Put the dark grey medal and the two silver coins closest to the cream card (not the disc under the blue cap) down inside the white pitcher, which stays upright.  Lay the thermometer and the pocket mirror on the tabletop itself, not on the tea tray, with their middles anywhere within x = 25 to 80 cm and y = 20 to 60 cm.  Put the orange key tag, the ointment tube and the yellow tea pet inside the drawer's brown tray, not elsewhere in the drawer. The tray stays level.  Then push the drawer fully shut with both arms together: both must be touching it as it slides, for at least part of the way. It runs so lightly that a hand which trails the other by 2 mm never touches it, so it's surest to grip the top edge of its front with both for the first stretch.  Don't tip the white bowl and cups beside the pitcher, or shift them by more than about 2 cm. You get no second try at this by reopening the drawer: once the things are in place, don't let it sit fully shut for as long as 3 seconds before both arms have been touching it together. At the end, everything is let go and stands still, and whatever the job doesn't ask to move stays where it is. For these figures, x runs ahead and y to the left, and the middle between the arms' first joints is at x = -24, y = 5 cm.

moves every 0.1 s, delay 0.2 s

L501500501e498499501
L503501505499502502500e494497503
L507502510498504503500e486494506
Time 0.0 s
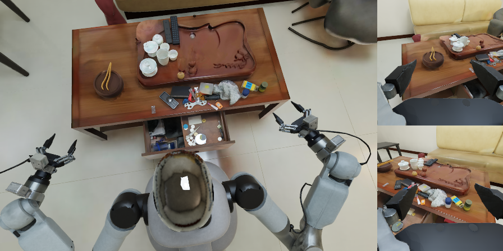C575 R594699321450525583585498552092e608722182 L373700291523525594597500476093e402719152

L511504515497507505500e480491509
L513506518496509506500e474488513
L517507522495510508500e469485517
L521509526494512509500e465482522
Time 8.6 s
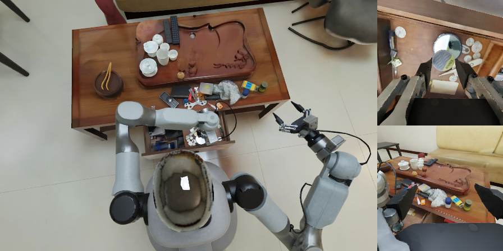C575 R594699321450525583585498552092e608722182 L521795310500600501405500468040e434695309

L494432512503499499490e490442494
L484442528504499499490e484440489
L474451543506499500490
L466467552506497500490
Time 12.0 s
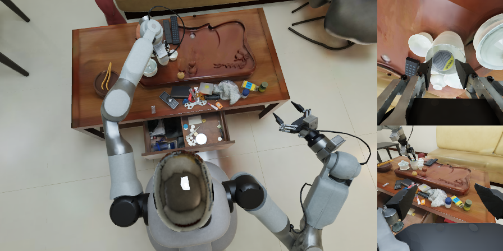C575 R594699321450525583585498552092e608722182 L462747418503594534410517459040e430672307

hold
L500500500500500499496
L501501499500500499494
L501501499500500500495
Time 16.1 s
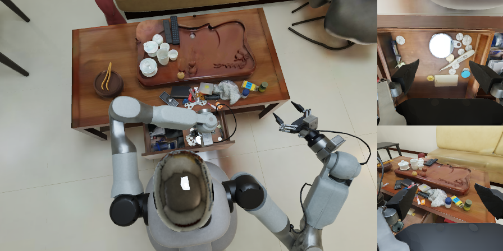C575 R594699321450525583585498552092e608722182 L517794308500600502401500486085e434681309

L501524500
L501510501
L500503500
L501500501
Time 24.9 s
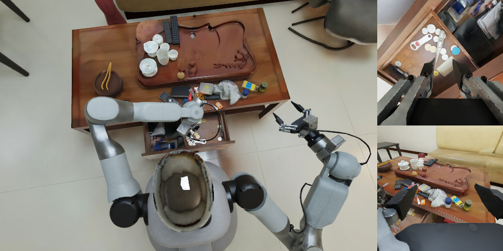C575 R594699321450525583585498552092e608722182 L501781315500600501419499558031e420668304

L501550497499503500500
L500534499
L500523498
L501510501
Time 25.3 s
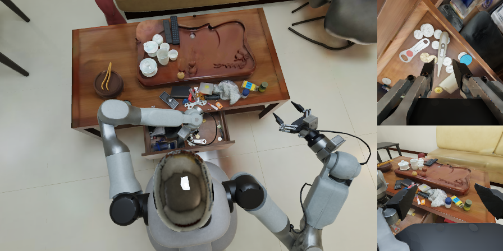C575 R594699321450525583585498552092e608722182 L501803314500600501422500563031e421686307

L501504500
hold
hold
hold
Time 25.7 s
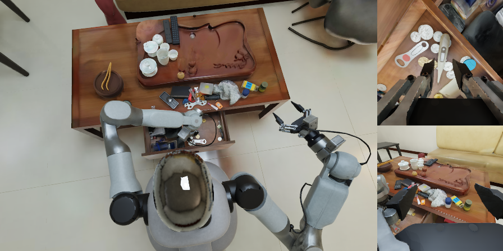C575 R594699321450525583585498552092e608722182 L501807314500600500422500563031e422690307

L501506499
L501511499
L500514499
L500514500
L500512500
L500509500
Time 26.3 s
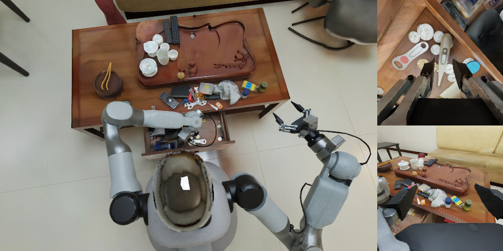C575 R594699321450525583585498552092e608722182 L502811314501600500422500563031e423693307

L500504500500501500478
L500502500500501500478
L499501500500500500484
L499501499500500501494e503496501
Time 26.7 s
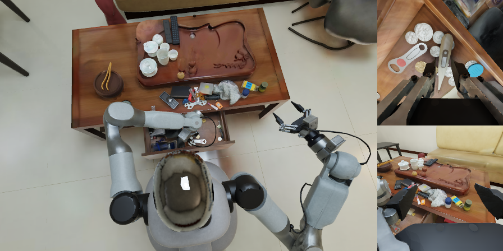C575 R594699321450525583585498552092e608722182 L502814314501600500422500563020e423695307

L499500499500500501494e503496501
L499500500500500500494
hold
hold
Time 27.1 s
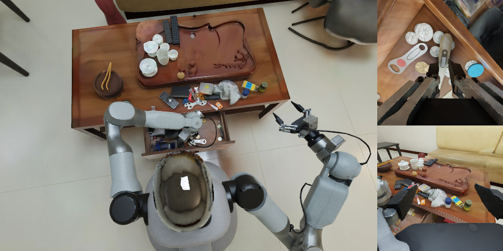C575 R594699321450525583585498552092e608722182 L502814314500600500423500563016e424694308

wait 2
L501497500
L501494500
L502482502
L503471503
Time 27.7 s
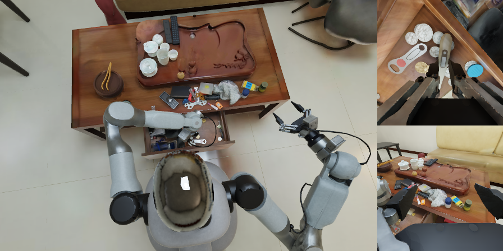C575 R594699321450525583585498552092e608722182 L502814314500600500422500563016e424693308

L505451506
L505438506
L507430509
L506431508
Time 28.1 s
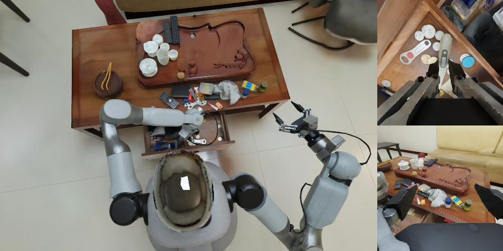C575 R594699321450525583585498552092e608722182 L502800315500600499422500563016e423684307

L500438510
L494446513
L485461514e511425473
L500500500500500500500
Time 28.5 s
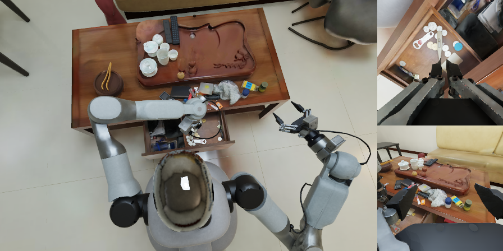C575 R594699321450525583585498552092e608722182 L503774317500600499423500563008e422665304

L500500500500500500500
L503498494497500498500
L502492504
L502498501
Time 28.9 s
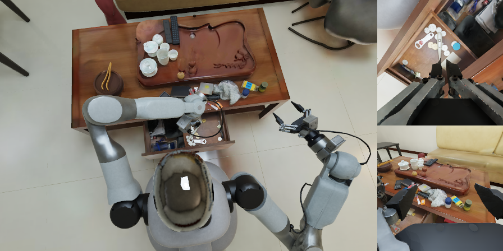C575 R594699321450525583585498552092e608722182 L502769317501600498423502563008e426651300

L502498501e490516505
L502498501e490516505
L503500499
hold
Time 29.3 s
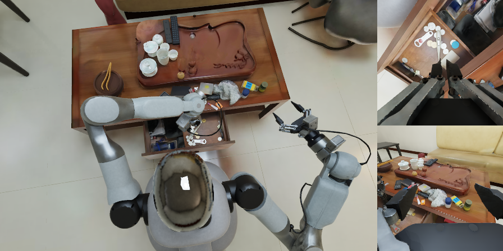C575 R594699321450525583585498552092e608722182 L502768318502600498423502563008e424653300

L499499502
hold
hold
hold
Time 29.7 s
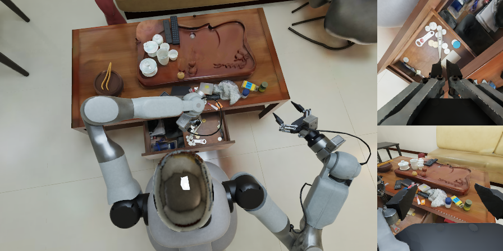C575 R594699321450525583585498552092e608722182 L503768318502600498422503563008e423654300

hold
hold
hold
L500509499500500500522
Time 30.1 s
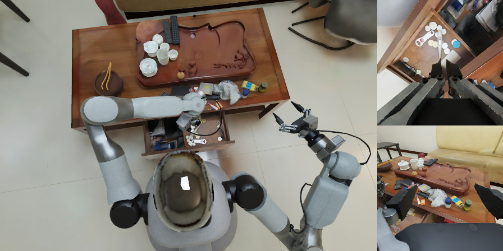C575 R594699321450525583585498552092e608722182 L503768318502600498422503563008e423655300

L500517498501500500522
L501535495500499501517
L502549491500499501506
L502559490e504551516
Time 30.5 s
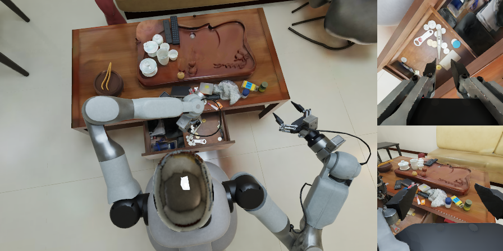C575 R594699321450525583585498552092e608722182 L503773318502600499422502563027e423659302

L502560491500499501500e503556513
L503554491
L502545493
L501530497500499500500
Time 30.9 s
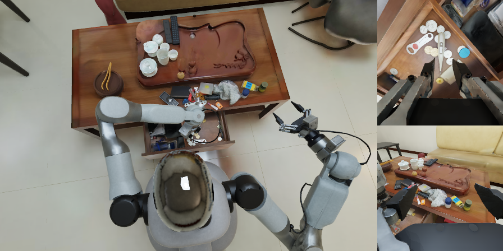C575 R594699321450525583585498552092e608722182 L504796315501600500421501562030e425676307

L500519498e499523501
L501508500e497515500
L501503499
hold
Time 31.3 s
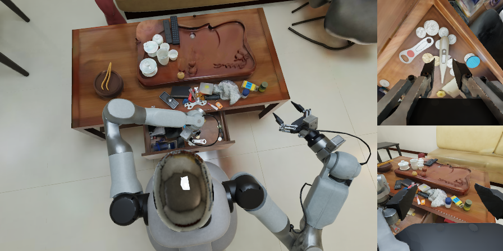C575 R594699321450525583585498552092e608722182 L504807314501600500421501561030e426686308

hold
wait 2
L499506501500502500500
L497512501500503500500
L498515499
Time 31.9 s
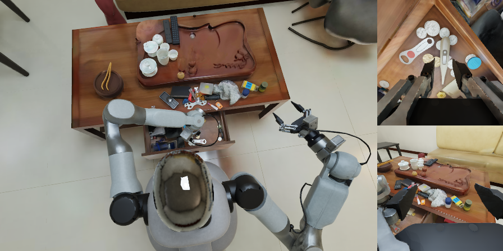C575 R594699321450525583585498552092e608722182 L504807314501600500421501561030e426688308

L499514499
L500511499
L500509499e499511499
L500505499500500500479e499508499
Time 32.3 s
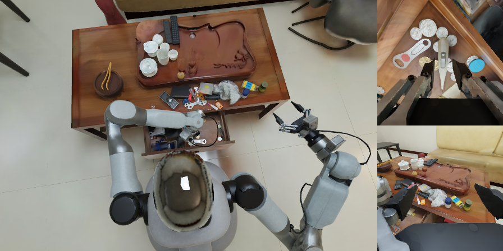C575 R594699321450525583585498552092e608722182 L504812315501600500422501563030e426691308

L500502499500500500479
L500500500500500500484
L500500500500500500494
L500500500500500500494
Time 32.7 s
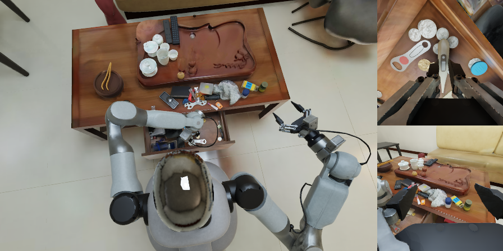C575 R594699321450525583585498552092e608722182 L504814314501600500422500563015e426693308

L500500500500500500494
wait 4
L500497500
L501494500
L501482502
L502472502
L503453505
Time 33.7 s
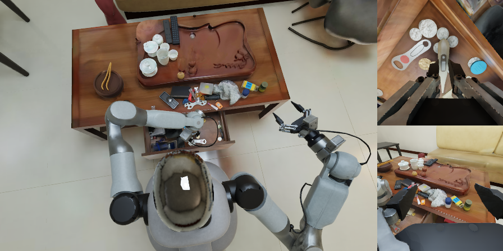C575 R594699321450525583585498552092e608722182 L504812314501600500422501563015e426691308

L504439505
L505430508
L505430507
L498439509e490465490
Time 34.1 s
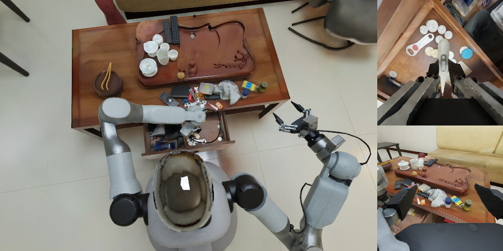C575 R594699321450525583585498552092e608722182 L505792316501600499422501563015e424679307

L492447511e487469488
L484462511
L480471514
L467483517e566387441
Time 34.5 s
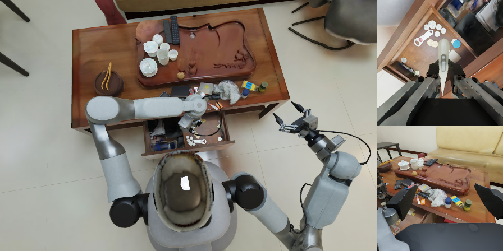C575 R594699321450525583585498552092e608722182 L504769319502600499422502563015e423660301

L455485522501500503490e549420447
L444488528502499503490e523453461
L447494524500499503490
L449500520
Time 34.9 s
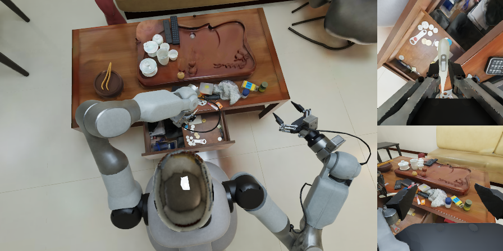C575 R594699321450525583585498552092e608722182 L494762325503600500423502564015e437629286

L446499524
L439499528
L436499529
L435501528
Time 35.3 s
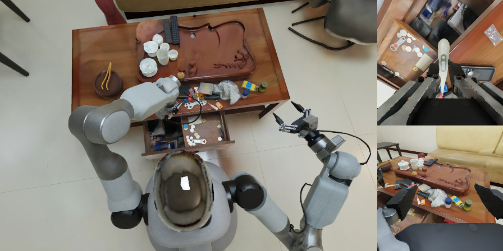C575 R594699321450525583585498552092e608722182 L472762334501600500424501565015e436624281

L437501528
L436503529
L436505529
L455520521e494516513
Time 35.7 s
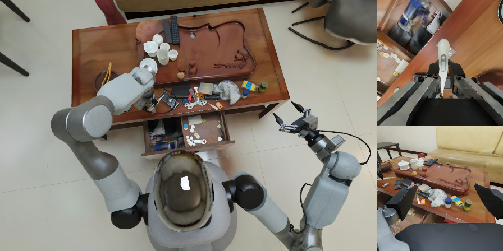C575 R594699321450525583585498552092e608722182 L446762345500600500424501564015e424628282

L473534514e505519519
L489532504
L494523501
L500514501
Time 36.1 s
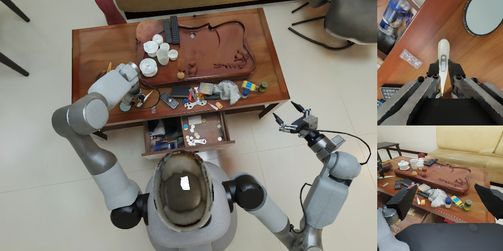C575 R594699321450525583585498552092e608722182 L430771353501600500423501564015e420635287

L500511500
L500505500500500500514
L500502500501500500514
L500500501501500500512
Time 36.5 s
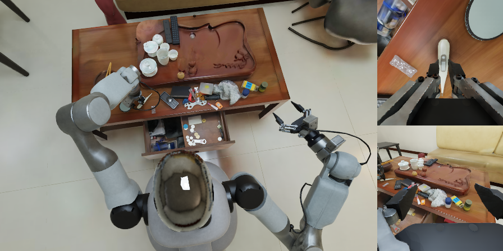C575 R594699321450525583585498552092e608722182 L429777353501600500423501564016e420638290

L501500499500500500505e505498500
Le505498501
hold
hold
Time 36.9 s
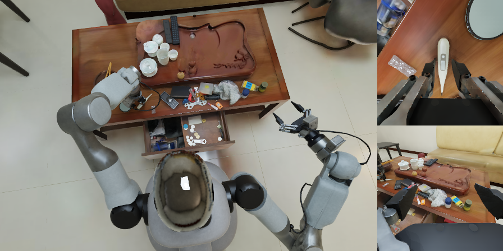C575 R594699321450525583585498552092e608722182 L429777353500600500423500564028e420638290

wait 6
L500490500500498500500
L500481500500497500500
L507468498500493500507
L515461494500490500507
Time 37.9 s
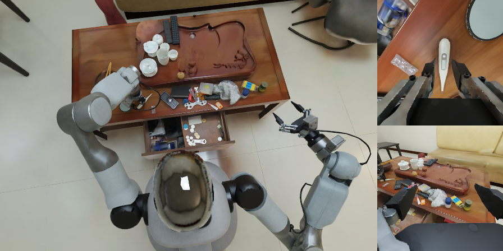C575 R594699321450525583585498552092e608722182 L430775353500600500422500562028e421636289

L526472492501490500505
L532487489500491500500e524485492
L534498484499492500500e526490497
L532499487500492501500
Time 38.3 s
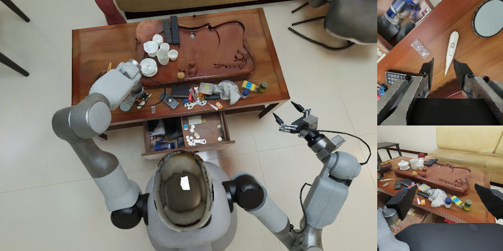C575 R594699321450525583585498552092e608722182 L437763351501600501414501550034e426628283

L533500485499493501500
L534501485499493501500
L533500486500492501500e510496497
L533500486500492500500
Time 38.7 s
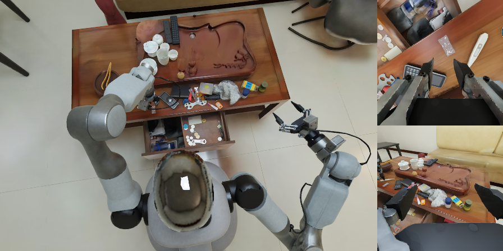C575 R594699321450525583585498552092e608722182 L452762345501600500408501539034e436625282

L535500486499493500500
L535500486499493500500
L537501486500493500500e493505505
L537502485500492500500e493507506
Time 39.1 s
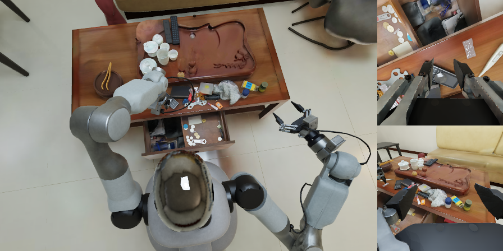C575 R594699321450525583585498552092e608722182 L465762340500600501404500527034e438624281

L541501483499492499500
L542501483499492499500
L545503483500490500500e494516515
L547505481499489500500e491523521
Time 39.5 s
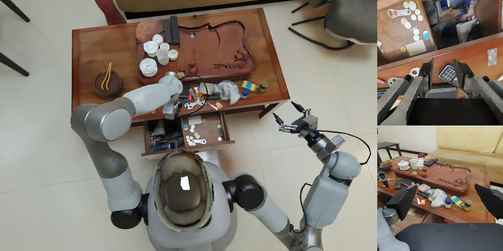C575 R594699321450525583585498552092e608722182 L481762334501600501401501514034e438626284

L548515481498490499500
L544524486500490499500
L531543490499492499500e493558537
L520556494499495499500e490569537
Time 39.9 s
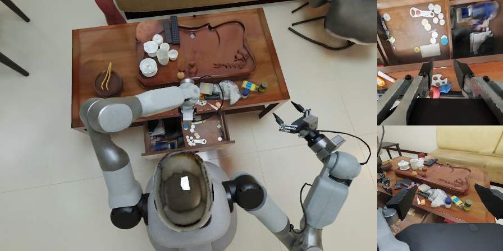C575 R594699321450525583585498552092e608722182 L498766328500600501400500497034e437637292

L509565499499495499500
L505566501499496499500
L500560503e495562517
L500552502499498500500e494558512
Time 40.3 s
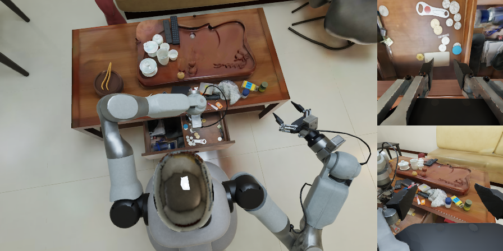C575 R594699321450525583585498552092e608722182 L506789327501600501401501490034e435660304

L501535502
L500522502499498500500
L500509503e494519501
L500504502e493514500
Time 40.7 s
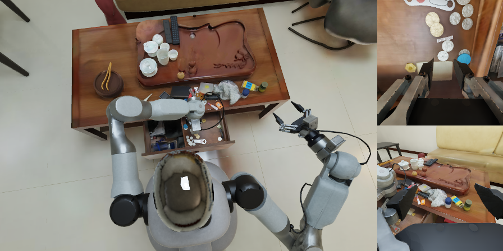C575 R594699321450525583585498552092e608722182 L505807327500600500401501487034e434679309

hold
hold
hold
hold
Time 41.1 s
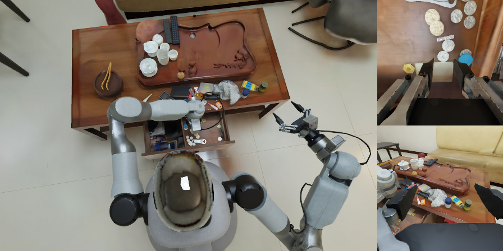C575 R594699321450525583585498552092e608722182 L505809328500600500401500487034e433683309

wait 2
L500505500
L500510500
L500514500e491526499
L499515501e488532498
L501512498
L501507499
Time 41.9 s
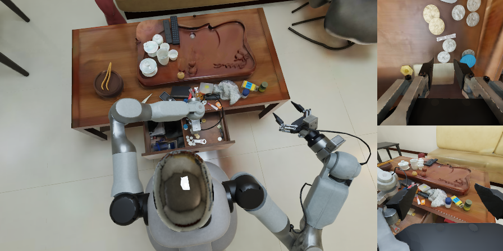C575 R594699321450525583585498552092e608722182 L505813328500600501401500487034e432688309

L500503501500500500475e495510499
L500503500500500500475e495510499
L499503499500499499481
L499502499500500500486
